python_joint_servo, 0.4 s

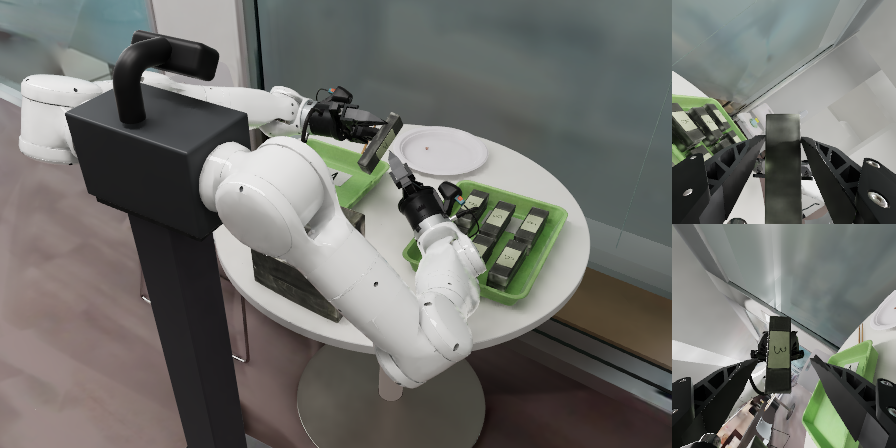R joints -83 -43 63 -83 99 14 51, 481 -150 239, 57 76 31, 57 -9 -82, 65. L joints 22 -67 0 -53 -113 24 -54, 533 -98 280, 9 -99 6, -59 -1 81, 41. Camera -537 -608 922, 69 41 -60, 50 -86 -1
right.servo_j([-1.447, -0.745, 1.097, -1.456, 1.728, 0.246, 0.889])
right.gripper.move(0.065)
left.servo_j([0.381, -1.167, -0.005, -0.924, -1.975, 0.417, -0.935])
left.gripper.move(0.041)

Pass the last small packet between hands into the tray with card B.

right.servo_j([-1.448, -0.788, 1.090, -1.459, 1.715, 0.236, 0.906])
right.gripper.move(0.066)
left.servo_j([0.416, -1.191, -0.020, -0.842, -1.984, 0.404, -1.036])
left.gripper.move(0.026)
